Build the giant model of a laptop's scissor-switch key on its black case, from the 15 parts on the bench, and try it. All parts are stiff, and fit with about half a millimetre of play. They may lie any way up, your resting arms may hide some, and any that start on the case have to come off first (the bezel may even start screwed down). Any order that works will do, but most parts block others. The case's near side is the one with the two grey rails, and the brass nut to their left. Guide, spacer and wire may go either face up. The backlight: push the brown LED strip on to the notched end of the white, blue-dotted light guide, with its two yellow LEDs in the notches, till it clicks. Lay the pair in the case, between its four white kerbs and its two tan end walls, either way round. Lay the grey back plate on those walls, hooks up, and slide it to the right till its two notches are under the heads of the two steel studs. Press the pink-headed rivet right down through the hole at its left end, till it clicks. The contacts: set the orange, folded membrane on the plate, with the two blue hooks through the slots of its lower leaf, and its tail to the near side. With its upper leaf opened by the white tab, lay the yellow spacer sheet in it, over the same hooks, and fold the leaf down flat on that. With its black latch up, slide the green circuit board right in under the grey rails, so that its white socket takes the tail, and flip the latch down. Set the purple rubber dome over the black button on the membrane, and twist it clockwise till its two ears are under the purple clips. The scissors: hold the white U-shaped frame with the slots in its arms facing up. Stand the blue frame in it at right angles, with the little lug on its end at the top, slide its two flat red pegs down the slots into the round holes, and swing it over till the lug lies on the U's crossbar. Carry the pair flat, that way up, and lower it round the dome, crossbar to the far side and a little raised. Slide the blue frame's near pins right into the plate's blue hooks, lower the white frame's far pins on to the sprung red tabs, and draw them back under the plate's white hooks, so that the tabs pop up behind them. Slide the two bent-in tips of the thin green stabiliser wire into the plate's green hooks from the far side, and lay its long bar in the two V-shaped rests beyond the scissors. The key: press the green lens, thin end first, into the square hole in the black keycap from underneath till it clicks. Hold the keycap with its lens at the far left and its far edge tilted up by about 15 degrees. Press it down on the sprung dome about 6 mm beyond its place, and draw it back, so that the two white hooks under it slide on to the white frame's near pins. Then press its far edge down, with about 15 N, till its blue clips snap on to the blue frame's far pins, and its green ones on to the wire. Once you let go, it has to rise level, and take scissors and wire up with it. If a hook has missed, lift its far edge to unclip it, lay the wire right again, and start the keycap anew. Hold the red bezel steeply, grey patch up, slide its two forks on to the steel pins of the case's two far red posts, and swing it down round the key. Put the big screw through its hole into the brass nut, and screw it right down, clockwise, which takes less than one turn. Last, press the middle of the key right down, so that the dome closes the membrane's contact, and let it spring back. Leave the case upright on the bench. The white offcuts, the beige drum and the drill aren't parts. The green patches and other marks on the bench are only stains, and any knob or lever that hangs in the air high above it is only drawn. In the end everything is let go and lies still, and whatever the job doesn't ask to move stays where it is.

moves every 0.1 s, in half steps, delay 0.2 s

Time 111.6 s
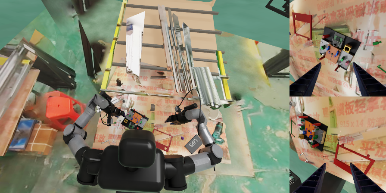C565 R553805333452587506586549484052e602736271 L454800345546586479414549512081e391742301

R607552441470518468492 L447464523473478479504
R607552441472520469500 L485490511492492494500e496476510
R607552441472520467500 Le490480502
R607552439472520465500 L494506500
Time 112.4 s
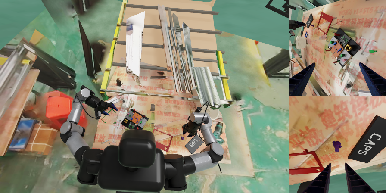C565 R592824311487597477588500452032e602734272 L440790350568568471427566483102e389735304

hold
R496526496
R492554492
R493562486
R497554488
R498530494
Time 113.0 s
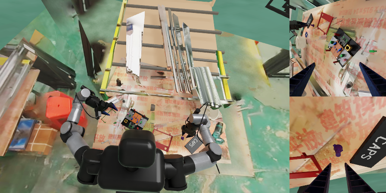C565 R591831311487597478588501452032e601737272 L440790350568568471427566483102e389735304

R498522494
R500526496
R498520496
R500510496
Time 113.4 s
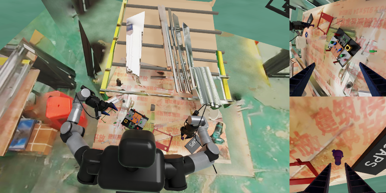C565 R590838309487597478587500452032e599741272 L440790350568568471427566483102e389735304

R500502500500500500473
R500500500500500500473
R500500500500500500486
R500500500500500500493
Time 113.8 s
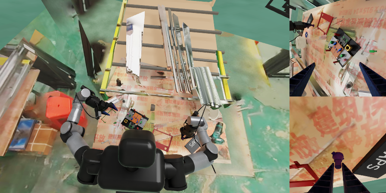C565 R590840309487597478587500451013e598742272 L440790350568568471427566483102e389735304

R500500500500500500493
R500500500500500500493
R500486500
R500472498
R502466500
R500466500
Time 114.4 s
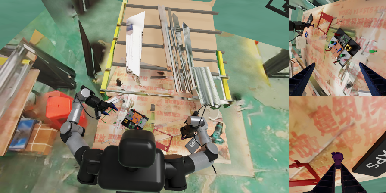C565 R590838309487597478587500451013e599741272 L440790350568568471427566483102e389735304

R500480500
R500494500
hold
hold
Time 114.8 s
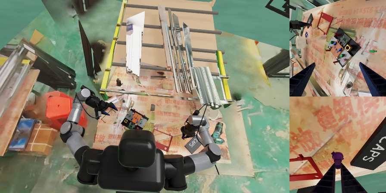C565 R590833309487597478587500451013e601738271 L440790350568568471427566483102e389735304

hold
R498500500e500500502
R494500504500504500490e498502504
R487500511500506498490e496504506
R479500517500508498490e494504510
R475502521502510498490e493504512
R469502524502514496490e491506514
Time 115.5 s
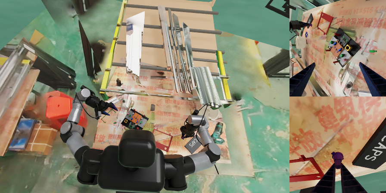C565 R588833310487597478586500448013e600739271 L440790350568568471427566483102e389735304

R462502530502516496490e489508517
R458500536502516496490e487508521
R454500538502518496490e485508521
R448498539502520496490e485508523
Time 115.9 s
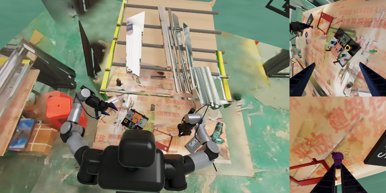C565 R582833315487597480579498439013e599740274 L440790350568568471427566483102e389735304

R444496541504522496490e483508523
R440494543504524496490e483508525
R436494545504526496490e479508529
R432492547504526496490e476506531
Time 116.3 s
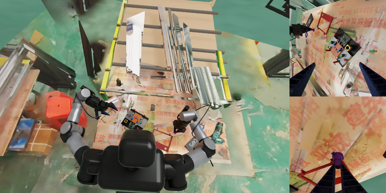C565 R571833323487598484567496426013e595742279 L440790350568568471427566483102e389735304

R428488547504526498490e476506533
R426486546504526498490e474504533
R424484544504528498490e472504535
R422482544504528498490e470502535
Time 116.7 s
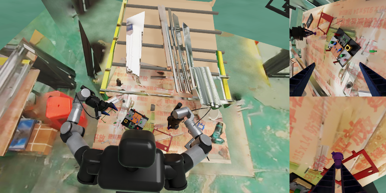C565 R555831333486598489547497412013e590743286 L440790350568568471427566483102e389735304

R420478542504528498490e470500535
R418476540504528500490e468498534
R418474538504528500490e468498532
R418474534504528500490e466496532
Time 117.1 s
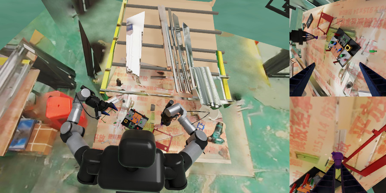C565 R540827341486599493528498404013e585743292 L440790350568568471427566483102e389735304

R416472532504528502490e468494532
R419472528504528502490e466494530
R421470526504526502490e467492528
R423468522504524504490e467492528
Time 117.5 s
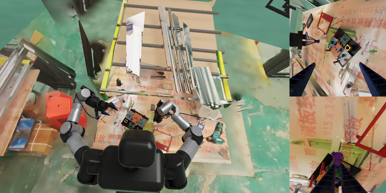C565 R523822347484599499505499400013e578743298 L440790350568568471427566483103e389735304

R427468518504524504490e469490526
R429470515502522504490e469490524
R431472513502520504490e469490524
R435472511502522504490e471490521
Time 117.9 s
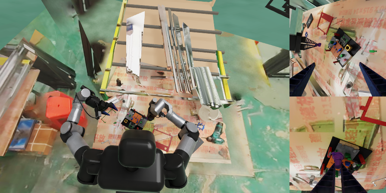C565 R508816351482598503485501401013e572741304 L440790350568568471427566483103e389735304

R442474507502520504490e473490519
R446474505504516504490e475490517
R452478506502514504490e477490515
R454480502502512504490e479490513
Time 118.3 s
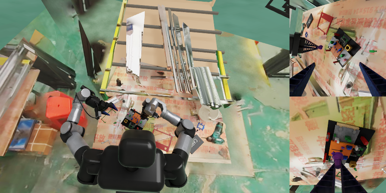C565 R495810353479598507469500405013e566739308 L440790350568568471427566483103e389735304

R462482502502512504490e481492511
R468484500502510504490e486494507
R476488501500508502490e488494507
R482492501500504502490e490496506
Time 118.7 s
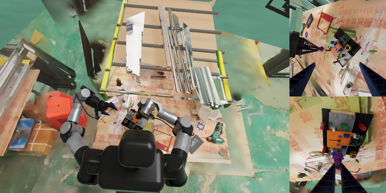C565 R486806353477597510459500409013e562737310 L440790350568568471427566483103e389735304

R490496502e494498504
R496498500e498498502
hold
hold
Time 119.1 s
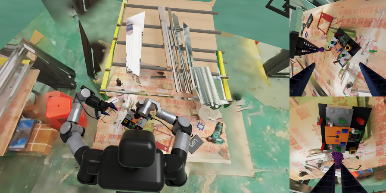C565 R483805353477597510457499410013e560737311 L440790350568568471427566483103e389735304

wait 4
R500530500
R500560500
R502566496
R502556498
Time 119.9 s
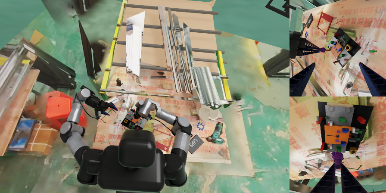C565 R483808354476596511457500410013e560738311 L440790350568568471427566483103e389735304

R502550500
R502546500
R502534500
R502526500
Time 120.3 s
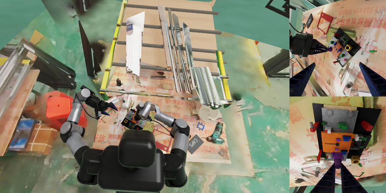C565 R483821353476597510457499410013e558743308 L440790350568568471427566483103e389735304

R502524500
R500520500
R502518498
R500516500
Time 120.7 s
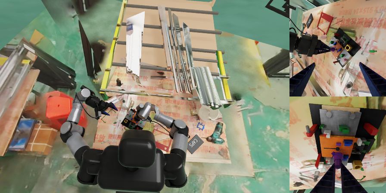C565 R483825353476597510457499410013e557745308 L440790350568568471427566483103e389735304

R502518500
R502518500
R502512498
R500504498
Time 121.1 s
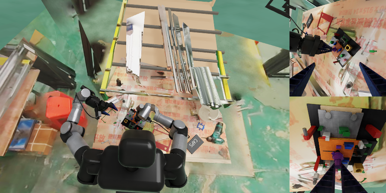C565 R483828354476597510457499410013e556746307 L440790350568568471427566483103e389735304

hold
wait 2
R500508500
R500512500502502498490
R500514502
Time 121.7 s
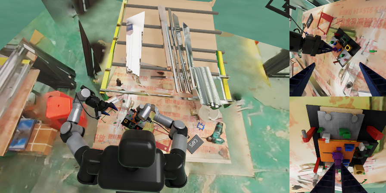C565 R483829353476597510457499410013e556747307 L440790350568568471427566483103e389735304

R498514500
R502510500500516500490
R502504500500532500490
R500500498500536500490
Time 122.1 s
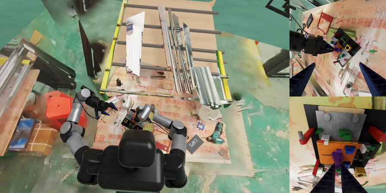C565 R483831354477597512454500411013e555748306 L440790350568568471427566483103e389735304

R500500498500538500490
R500502498500538500490
R500502496500536500490
R498502496500532500490
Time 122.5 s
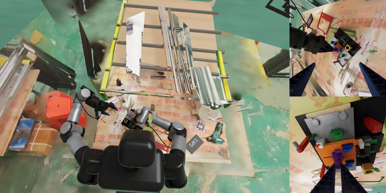C565 R483831354482597519428501430013e554750304 L440790350568568471427566483103e389735304

R498502496498530500490
R500502498498530500490
R500502498500530500490
R500502498500530500490
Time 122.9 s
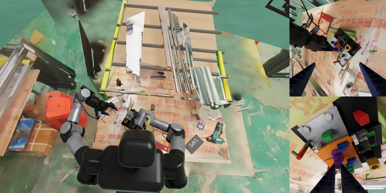C565 R483831354487597522414500450013e551753303 L440790350568568471427566483103e389735304

R500502498500532500490
R500502498500532500490
R502502498498530500490
R500502498498516500490
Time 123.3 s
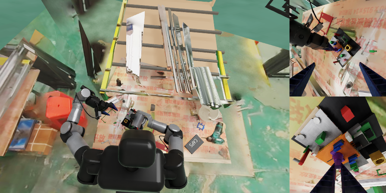C565 R483831354492596525405500469013e548755302 L440790350568568471427566483103e389735304

Re491514488
Re493514488
hold
hold
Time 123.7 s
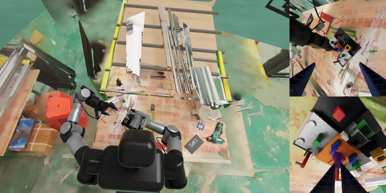C565 R483831354495597525402500478013e545757300 L440790350568568471427566483103e389735304

hold
R502502500500502500514
R502500500500502500513
R502500500500500500510
Re493514486
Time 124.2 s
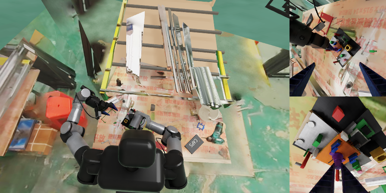C565 R483831354495597525402500479020e545758299 L440790350568568471427566483103e389735304

R502478496e497512488
R501458488
R498424490
R501406488
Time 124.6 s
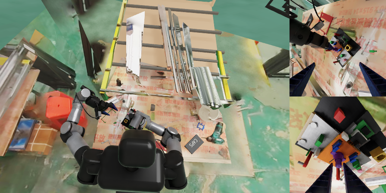C565 R484829353495597525402500479025e545759298 L440790350568568471427566483103e389735304

R498438496
R498480502e496502500
Re494506496
hold
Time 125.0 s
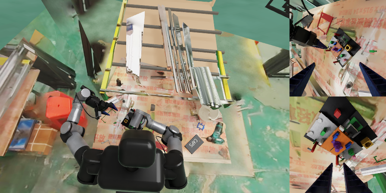C565 R484816351495597525402500479025e547757300 L440790350568568471427566483103e389735304

hold
hold
R552504495500478492506
R603510487501456484506
R623512484503450482510
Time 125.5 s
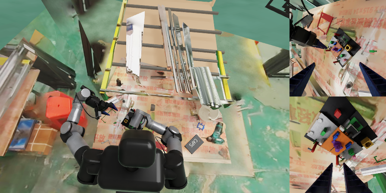C565 R485816351495597525403501475026e549757299 L440790350568568471427566483103e389735304

R615510482503450484507
R615510482501450484510
R617510482499450482507e604448471
R617510484499450482510
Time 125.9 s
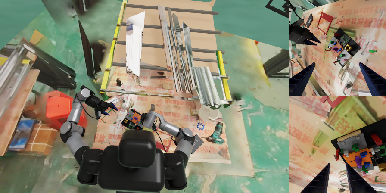C565 R510818348498597525420513442038e571752295 L440790350568568471427566483103e389735304

R617510484501450484507
R619510482499450484509
R619512480497450482506
R619510484499452484510
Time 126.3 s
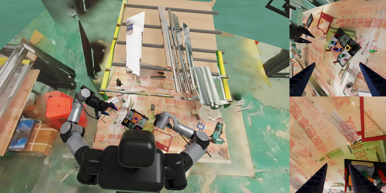C565 R534820345501597525450522416050e590741288 L440790350568568471427566483103e389735304

R621512482499452484507
R623512482497452482510
R621512482495452482507
R623512484497454484507
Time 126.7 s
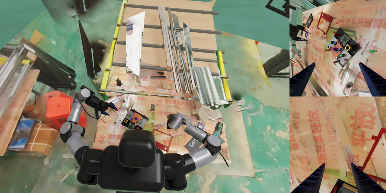C565 R559822342503597525489525404062e602728279 L440790350568568471427566483103e389735304

R625512482497454484500
R625512480495454482500
R623512482495454482500
R623512484495452484500
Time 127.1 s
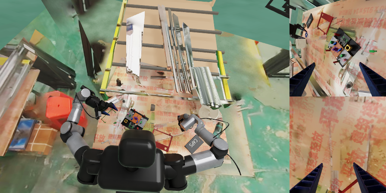C565 R584824338506597524529521407070e606719273 L440790350568568471427566483103e389735304

R625512484495454484500
R627510484495454484500
R625510482495454484500
R627510482495454482500
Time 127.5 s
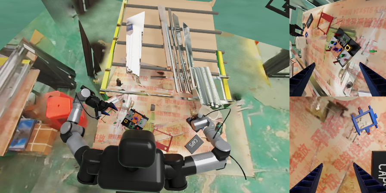C565 R609827335509597524565513425070e608717270 L440790350568568471427566483103e389735304

R625510484493454482500
R573506492496476490500
R524500497
hold
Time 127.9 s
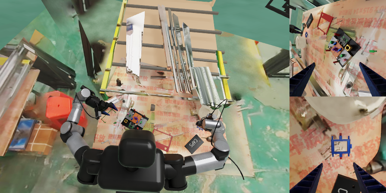C565 R633829332513597523587500451070e607720270 L440790350568568471427566483103e389735304

hold
hold
R500528506
R500554510
R500560508
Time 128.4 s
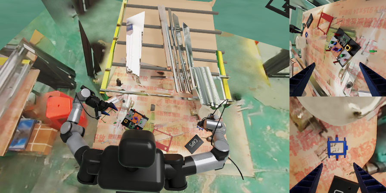C565 R634831332513596523587500452070e606723271 L440790350568568471427566483103e389735304

R508552508
R506528504
R504518506
R506522506
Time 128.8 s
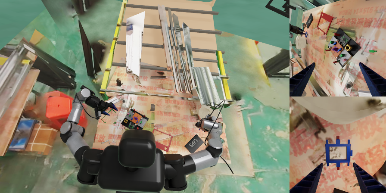C565 R634841333512597523588500452070e603731274 L440790350568568471427566483103e389735304

R502518504
R504506504
R502500504500502500477
R498500502500502502477
